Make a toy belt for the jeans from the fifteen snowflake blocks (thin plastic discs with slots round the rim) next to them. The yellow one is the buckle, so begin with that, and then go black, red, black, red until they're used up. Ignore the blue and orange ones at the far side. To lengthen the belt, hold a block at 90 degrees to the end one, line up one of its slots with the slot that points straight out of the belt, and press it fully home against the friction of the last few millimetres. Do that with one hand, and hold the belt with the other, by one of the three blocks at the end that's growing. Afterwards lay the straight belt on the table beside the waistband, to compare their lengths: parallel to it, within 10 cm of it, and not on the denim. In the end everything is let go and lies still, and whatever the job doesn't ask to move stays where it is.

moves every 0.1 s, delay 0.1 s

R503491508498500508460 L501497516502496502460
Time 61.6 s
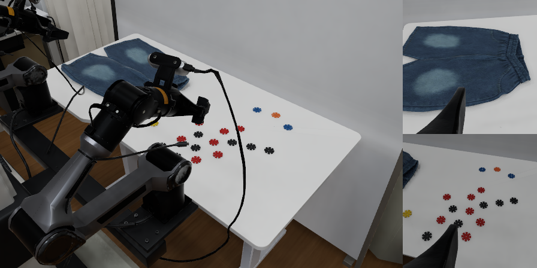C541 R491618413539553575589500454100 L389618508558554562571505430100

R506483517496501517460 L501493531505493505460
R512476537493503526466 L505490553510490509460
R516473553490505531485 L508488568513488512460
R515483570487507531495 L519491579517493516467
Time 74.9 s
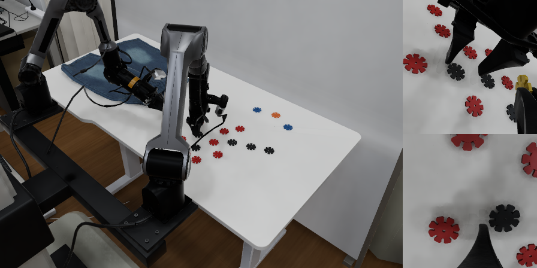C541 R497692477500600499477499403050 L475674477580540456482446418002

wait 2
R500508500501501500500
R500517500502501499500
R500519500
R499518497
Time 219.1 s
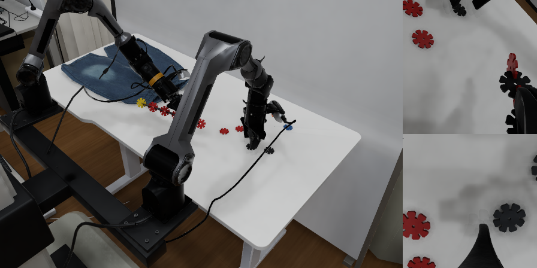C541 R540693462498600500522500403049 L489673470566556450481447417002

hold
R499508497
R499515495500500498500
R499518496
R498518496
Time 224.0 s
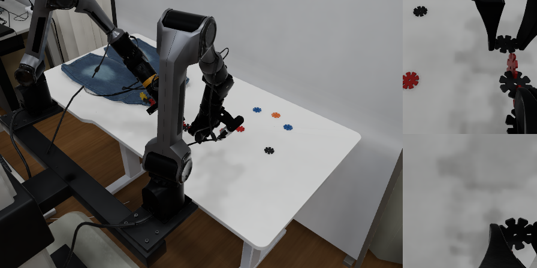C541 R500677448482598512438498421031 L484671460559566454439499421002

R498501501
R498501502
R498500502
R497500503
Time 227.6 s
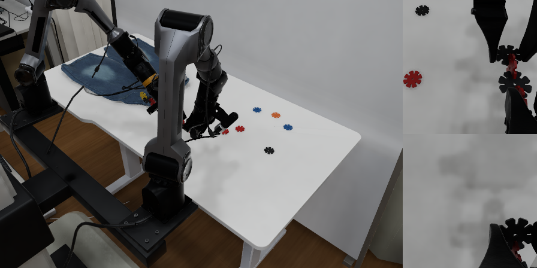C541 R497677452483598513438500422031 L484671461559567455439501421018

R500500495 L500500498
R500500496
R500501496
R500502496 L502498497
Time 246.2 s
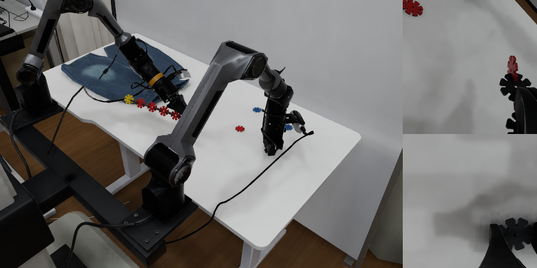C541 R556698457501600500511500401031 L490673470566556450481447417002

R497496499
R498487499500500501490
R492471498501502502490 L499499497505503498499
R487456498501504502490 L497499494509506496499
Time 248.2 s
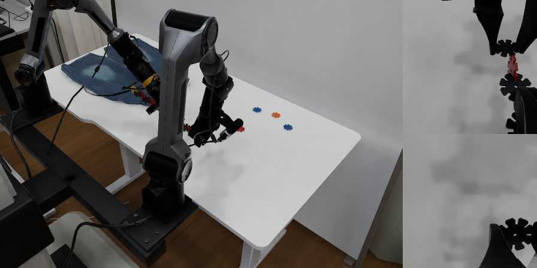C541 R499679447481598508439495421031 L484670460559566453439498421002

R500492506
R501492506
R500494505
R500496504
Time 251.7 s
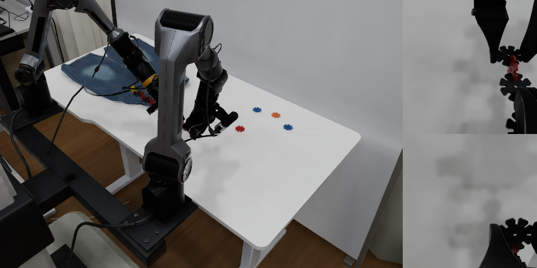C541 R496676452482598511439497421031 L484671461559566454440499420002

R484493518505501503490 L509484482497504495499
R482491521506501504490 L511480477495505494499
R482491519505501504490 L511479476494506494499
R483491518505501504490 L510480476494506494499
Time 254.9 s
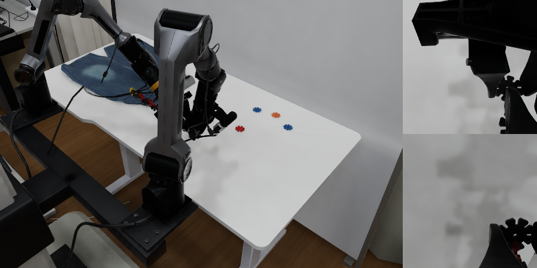C541 R496677451482598510439497421031 L491670454558564451437497422019

L504509503
L503507504
L502506504
L501505504
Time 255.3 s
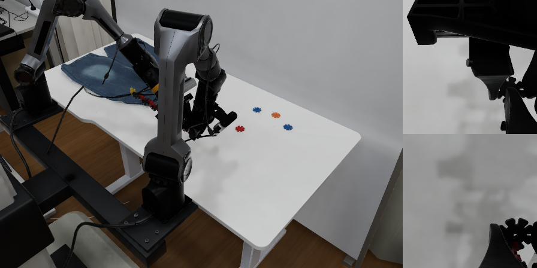C541 R496677451482598510439497421031 L491671453558565451438497422019

L501505504
L501505504
L501503502
hold
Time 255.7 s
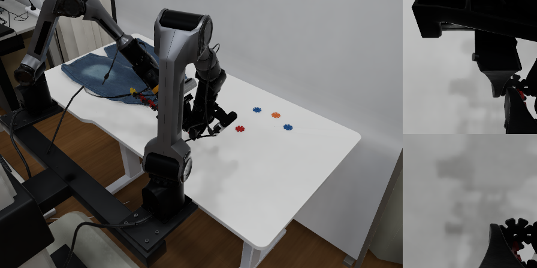C541 R496677451482598510439497421031 L492672454559566452439497421019

hold
hold
hold
L500500500499501500481
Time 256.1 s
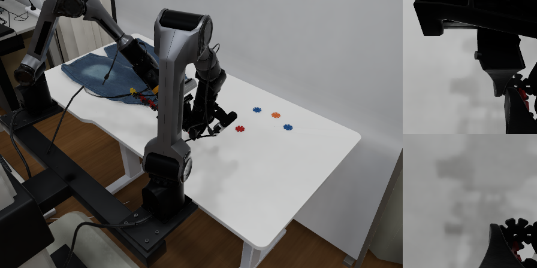C541 R496677451482598510439497421031 L492673455559566453440497420019

L500500500499501500481
L499500500499500500493
hold
hold
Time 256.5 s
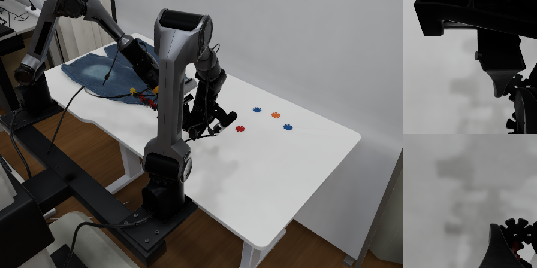C541 R496677451483598510439497421031 L492673454559566453439497420001

hold
R500499500500500500520
R500499500500500500520
R511491492500500500516
R521484484
R537489493500494499500 L500501503496497502499
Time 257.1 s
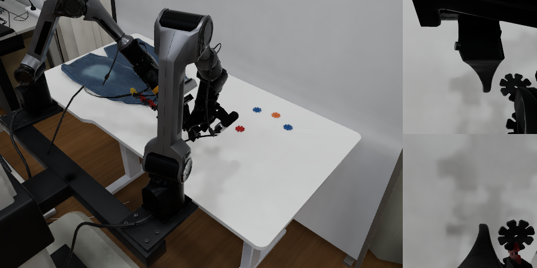C541 R498675451483598511438498422049 L492673454559565452439497421001

R546498506499488498500 L501501507492493504499
R552506536499481495500 L502502511486488507499
R553512557498476493500 L502503514482485510499
R550518568497474491500 L502503517478482511499
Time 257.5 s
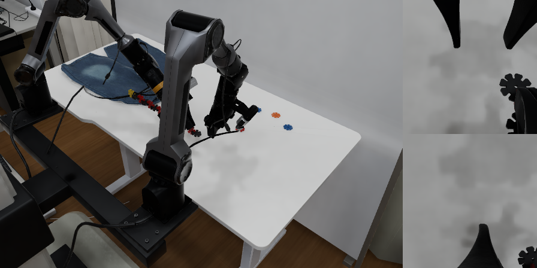C541 R513675456485598509448500415049 L492673457560563451446487417001

R547523570496473489500 L502502519476480512499
R539529563495476489500 L502501519476481511499
R533533555495478490500 L502500517478482510499
R520533534496485493500 L502500513483486508499
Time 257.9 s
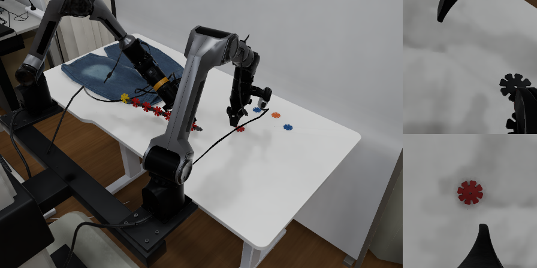C541 R529684479494600503472502404049 L493674463563558449468461414001

R510531517497491496500 L502500510486489506499
R503520506498496498500 L501500505492494503499
R501509505 L500500501495497502499
R501501506
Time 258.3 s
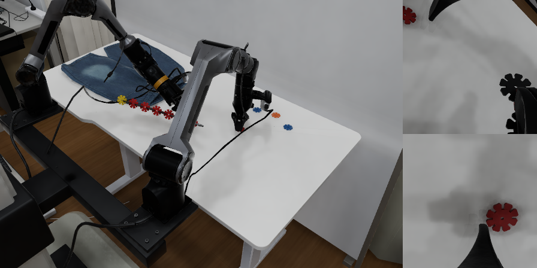C541 R533693483498600498482498402049 L494673467566555449480448417001

R501498506
R501499506
R501499505
R500500504
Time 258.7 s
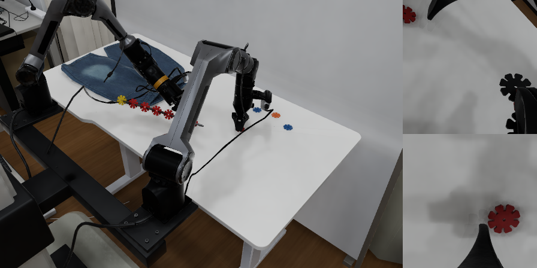C541 R533693484498600499482498402049 L494673467566555449481447417001

R500500502
hold
hold
hold
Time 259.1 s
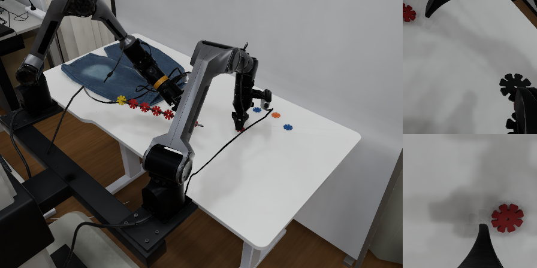C541 R533693485499600499483499402049 L494673467566555449481446418001

hold
R499509499501499499500
R499516498501499498500
R499519498
R498519496
R497516495
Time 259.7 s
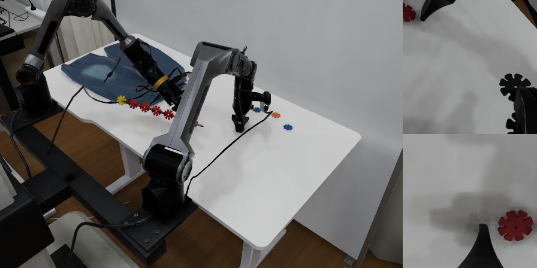C541 R534697486501600501484501401050 L494673467566555449481446418001

R497514494
R497508495
R497507495
R497507495498500501460
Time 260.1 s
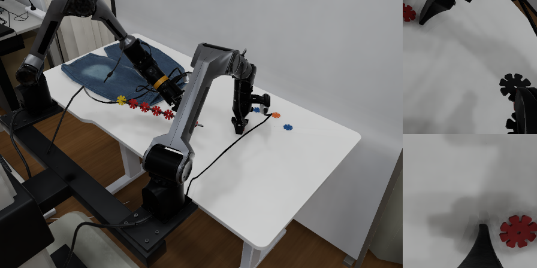C541 R534698486501600501484501401050 L494673467566555449481446418001

R497507495498500501460
R497507496499500501465
R497507496499501501470
R497507496499501501470
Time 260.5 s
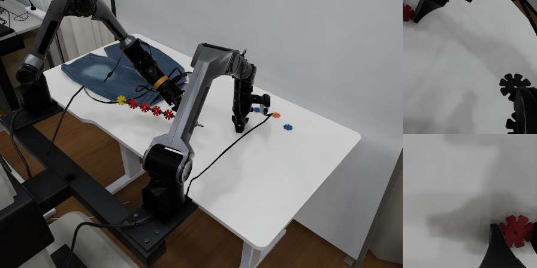C541 R533699485501600501484501401031 L494673467566555449481446418001

R497506496499501501470
R498496498
R499487499
R496473497501499502490 L501501504496497502499
R493460496502498504490 L501501507492493504499
R479461492509494513490 L502501512487488507499
R467469489515491522490 L503501518483484509499
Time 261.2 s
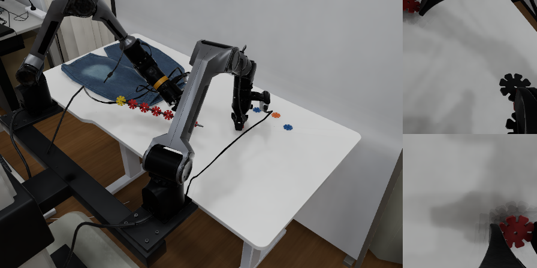C541 R532693484499600502487501401031 L493674467566554449486442420001

R467478486522493523490 L504501522478480510499
R472482488528496521490 L504501524476479511499
R483481490529501512490 L503501524477480510499
R491479491528504505490 L503501522478481509499
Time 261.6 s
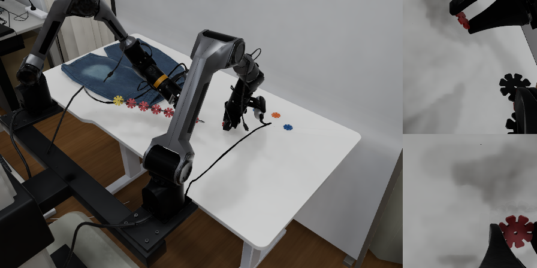C541 R520689478472594521491519402031 L494674473571551451508425435002

R488477494520505500490 L503500518483485507499
R481477497514505498490 L502500514487488505499
R480479502508504498490 L502499509492493503499
R480481505506502499490 L501499506496496501499
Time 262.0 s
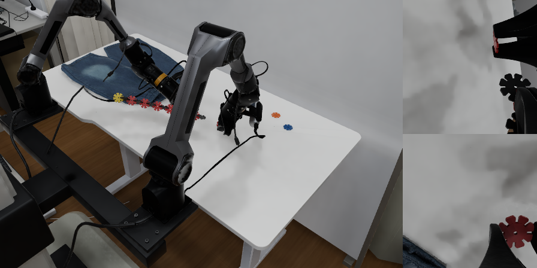C541 R515685474473587540485537409031 L495675477574548453524416452002

R485484506504501500490 L501500505498497500499
R488485505503500500490 L501500504
R493487505 L501500504
R497489504503501500490 L501500504
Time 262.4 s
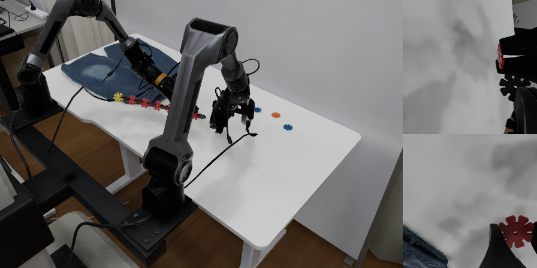C541 R510683474473587542485539409031 L495675478575547454526415455002

R499490504503501500490 L500500503
R500491503 L500500502
R500490504
R500490504
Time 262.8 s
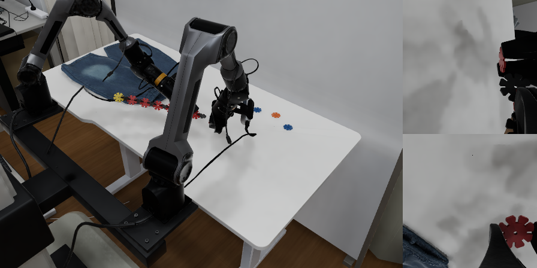C541 R509682474474587542484539409031 L495675479576547454526415455002

R500492503
R499495502
R498497501
R498499500
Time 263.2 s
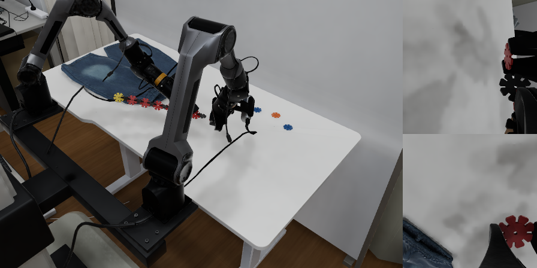C541 R510680476475586544484542410031 L495675479576547455526415455002

hold
hold
hold
hold
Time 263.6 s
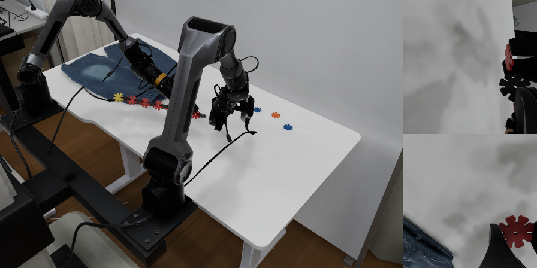C541 R509680475474586544484542410031 L495675479576547455526415455002

hold
R499500500
R497500501
R496500501
R496499501
R497499501
R498499501
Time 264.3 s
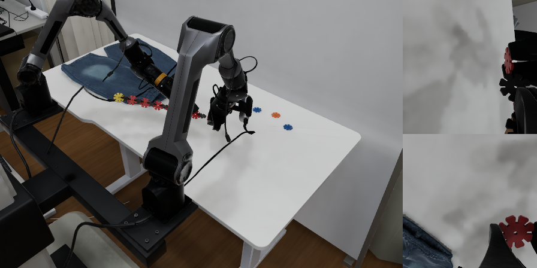C541 R508680476473586544485541410031 L495675479576547455526415455002

R498499501
R498499501
R497498500
R497498501
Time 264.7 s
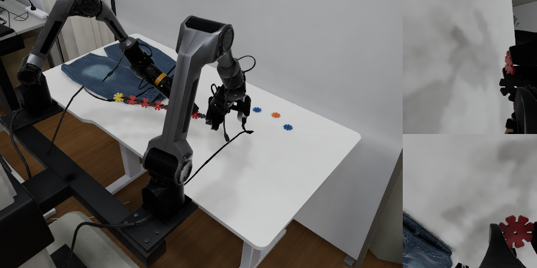C541 R506679476472585544485542410031 L495675479576547455526415455002

R497499501
R498499501
R498499500
hold
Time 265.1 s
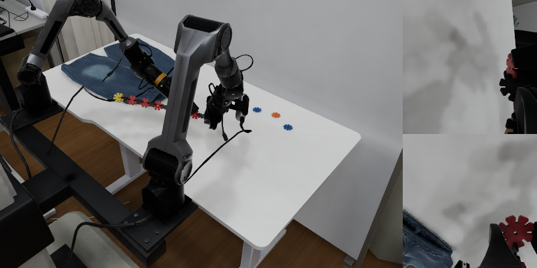C541 R505679476473586544485542410031 L495675479576547454526415455002

hold
hold
hold
R490499500499499501490 L503498502
R480498500499496503490 L505496503500499499499
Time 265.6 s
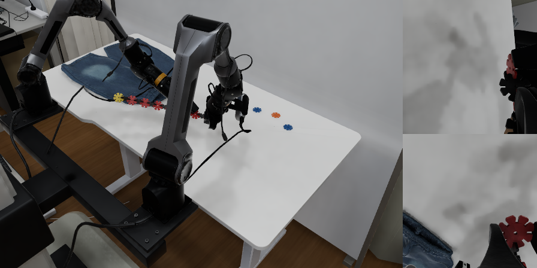C541 R505679476474586544484542410031 L495674479576547454526415455002

R464496497499491508490 L510492506500497497499
R448494494498486513490 L515488508499496496499
R439492490498484516490 L517486510499495495499
R429490487497482519490 L520483512499494495499
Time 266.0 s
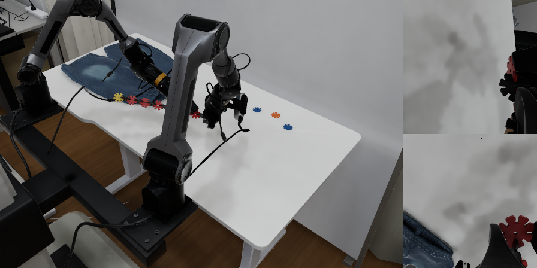C541 R504679476475586544484542410031 L495675479576547455526415455002

R430490488497482519490 L520483511499495495499
R432490489497482518490 L519484511499495495499
R432490489497482518490 L519484511499495495499
R432490488497482519490 L519484511499495495499
R432490488497482519490 L519484511499495495499
R432490489497482519490 L519484511499495495499
R432490489497482519490 L519484511499495495499
R432490489497482519490 L519484511499495495499
R465495494499491510490 L510491505500498497499
R498500500500499501490 L501499500501501500499
R501500500500499500490 L501500499
R504501499500500499490 L500500500500500500499
R503501499500500500520
R503501499500500500520
R515494494500500500516
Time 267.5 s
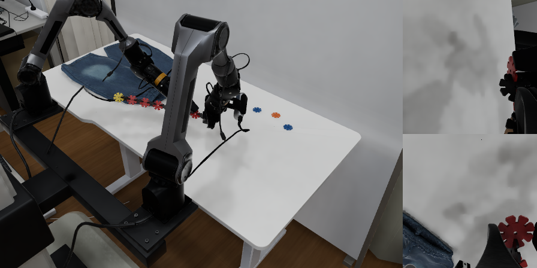C541 R504678476475586544484542410041 L495674479576547454526414455002

R527488490
R535473485503495494500
R538459483506489487500
R521440480512479476500 L503500507505499500499
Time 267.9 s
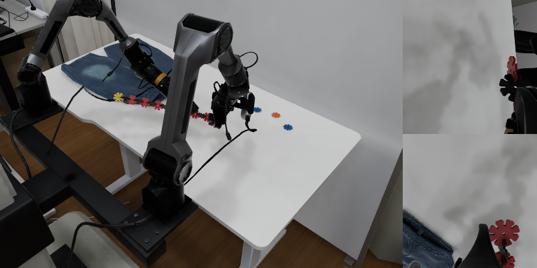C541 R511673472476586545486543411050 L495674479576547454526414455002

R504429477516472467500 L506499513510497500499
R488429469517468461500 L509496527519494501499
R480434465516467459500 L512491538525492502499
R478444462515468456500 L514484545529491501499
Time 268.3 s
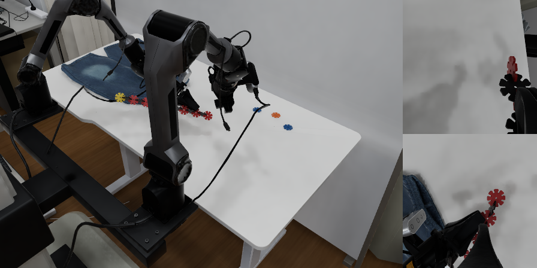C541 R510650464489582557528557423050 L496675484576553463529421446002

R477451460515470455500 L515480547531490500499
R478461459515472453500 L514479541527491498499
R479467458515473452500 L514480534523492497499
R483476462513477454500 L512483528519493497499
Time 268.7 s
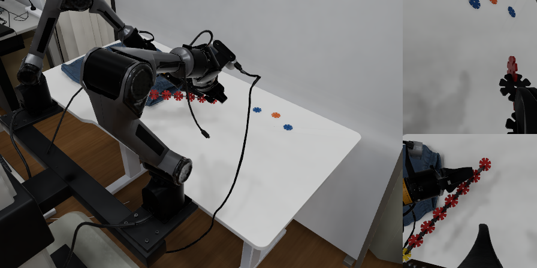C541 R500633450504571571576544452050 L501671499579560490535442427002

R487483467511480457500 L511484524517494497499
R493489476508486466500 L510486521515495497499
R497493483506490473500 L509487520515495498499
R501495491504496483500 L507490520514495499499
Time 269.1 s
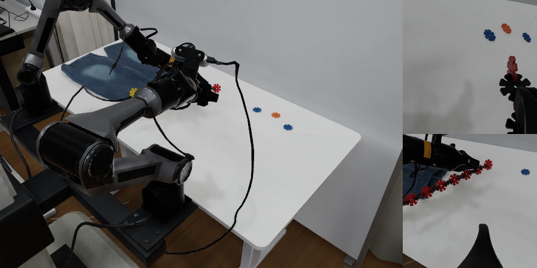C541 R494628439514556582596512476050 L504668508581558507539455420002

R504496497502499490500 L505494519513494501499
R506496500501501495500 L502499519513494503499
R507495501501501497500 L501503518513494504499
R506495501501501497500 L499506518513494506499
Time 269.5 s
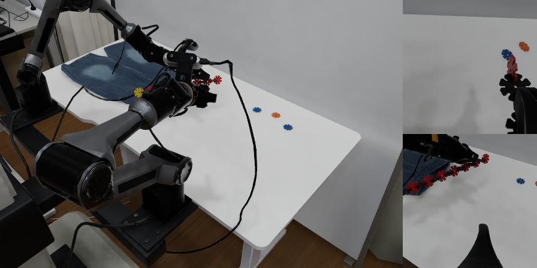C541 R493628437516553583598503480050 L505666516579557521545468417002

R505496501501501497500 L498507519513494506499
R503497501 L497508521513494508499
R502497501 L496510522514494509499
R503497501 L494513524516493511499
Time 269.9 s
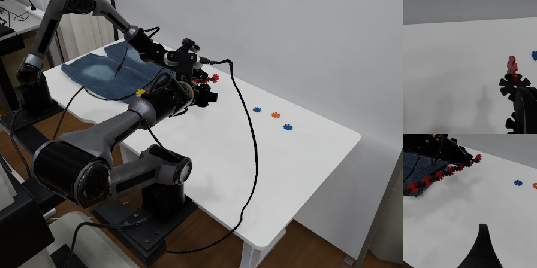C541 R494628437517552584598501479050 L503669523572560535553485417002

R502498501 L493516526517492513499
R501497501 L494518535523491513499
R501498501 L496517543528490513499
L499522541528491510499
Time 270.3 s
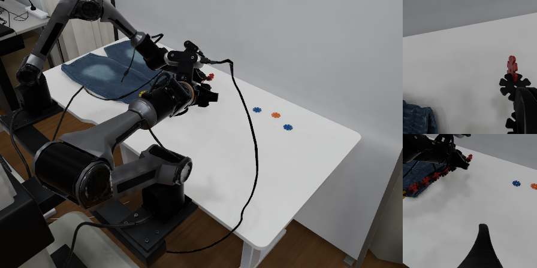C541 R495628437518552583598501479050 L500676534559560554561511421002

L500527534525492508499
L500529520516495504499
L501527509508498501499
L503518502504500499499
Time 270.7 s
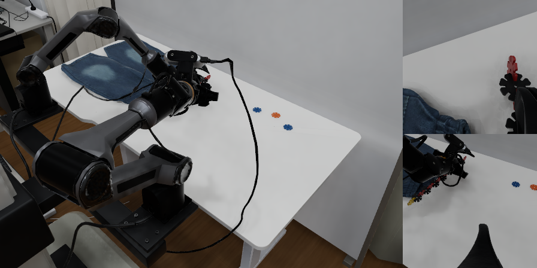C541 R495627437518552584598500479050 L499687544548550572564535432002

L505510501502500497499
L505505501501500497499
L505502501
L504500501
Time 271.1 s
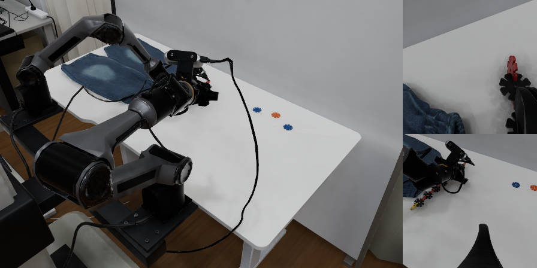C541 R495627438518552584598500479050 L499692544548550572564536433002

L504498501
L503497501
L503497500
L503498500
L503497501
